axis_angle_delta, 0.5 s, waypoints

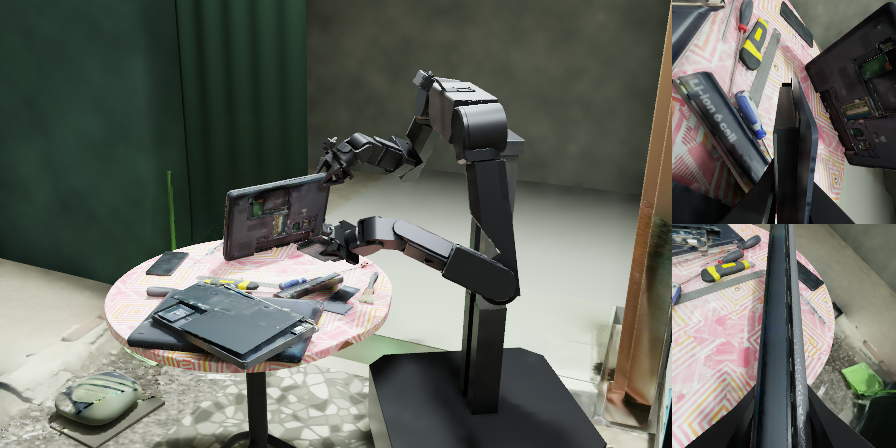R 359 -191 203, 78 24 -58, 46 -85 26, 32. L 371 137 119, 69 -55 -47, -10 -71 69, 12. Camera 524 1844 819, -10 -93 -34, -99 11 0

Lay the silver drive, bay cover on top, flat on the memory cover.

right position: -0.1 0.3 -0.2; rotation: 0.93 0.37 -0.07 1.4; gripper: 0.0
left position: -2.9 3.0 -3.2; rotation: -0.63 0.52 0.57 30.7; gripper: 0.6
